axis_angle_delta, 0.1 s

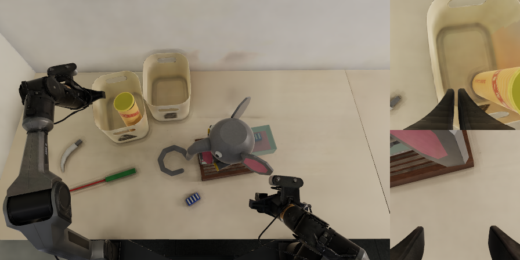R 156 -200 145, 47 14 -87, -3 -98 -17, 57. L 435 352 248, 43 -3 -90, 10 -99 8, 3. Camera 21 8 915, 42 1 -91, 0 -100 -1

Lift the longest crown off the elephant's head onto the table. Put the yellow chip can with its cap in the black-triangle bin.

right position: 0.0 0.0 0.0; gripper: 5.6
left position: 0.3 -3.8 0.8; rotation: 0.33 0.01 -0.94 4.2; gripper: 0.2
